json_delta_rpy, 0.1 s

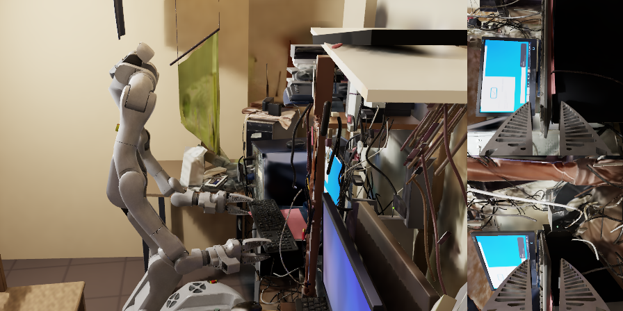R 442 -315 16, 97 22 -6, -6 0 -100, 54. L 439 53 17, 96 -28 -6, -7 0 -100, 53. Camera 116 -1756 938, 13 93 -34, 99 -14 0

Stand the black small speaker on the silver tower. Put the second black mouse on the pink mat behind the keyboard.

{"right": {"position": {"x": -15.5, "y": -8.1, "z": 5.0}, "rotation": {"roll": -1.5, "pitch": 0.4, "yaw": 1.1}, "grip": 0.78}, "left": {"position": {"x": -15.1, "y": 10.4, "z": 8.7}, "rotation": {"roll": -0.7, "pitch": 0.6, "yaw": 0.4}, "grip": 0.78}}
